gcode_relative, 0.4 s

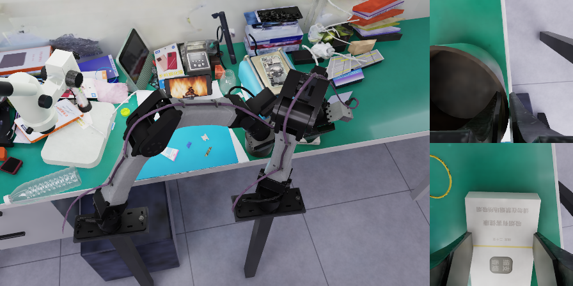R 226 -420 26, -6 -42 -90, -99 15 -1, 50. L 166 -250 59, 2 -55 -84, -100 3 -4, 6. Camera -451 -8 1037, 56 -8 -83, -14 -99 0

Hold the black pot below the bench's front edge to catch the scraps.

T1 G91 G1 X0.6 Y-0.9 Z26.2 A0.0 B0.0 C-0.1 S43.0
T2 G91 G1 X-2.0 Y1.5 Z20.8 A0.1 B0.5 C0.0 S0.0
